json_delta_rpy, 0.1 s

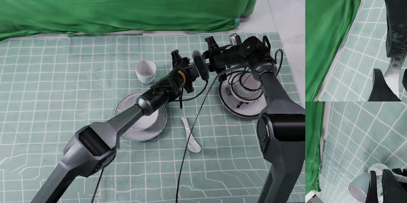R 504 -197 114, 37 48 -80, -75 -35 -56, 16. L 506 -158 89, 72 -40 -56, -69 -40 -60, 31. Camera -12 -10 885, 43 -3 -90, -1 -100 2

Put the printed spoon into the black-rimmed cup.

{"right": {"position": {"x": -2.5, "y": -8.0, "z": 6.0}, "rotation": {"roll": -1.6, "pitch": -0.4, "yaw": 1.0}, "grip": 0.00}, "left": {"position": {"x": -6.5, "y": 3.4, "z": 4.1}, "grip": 0.36}}
